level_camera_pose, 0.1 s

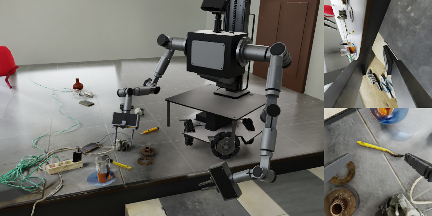R -232 789 1564, -11 87 -49, -98 0 22, 92. L 192 829 1182, -65 57 50, 45 82 -35, 19. Base. Camera 914, 0 34 94, 100 0 0
R442697641489587451402500522092 L548707545435557550545582465019 B500500500

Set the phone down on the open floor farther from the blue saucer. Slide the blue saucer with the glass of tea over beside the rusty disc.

B508496489
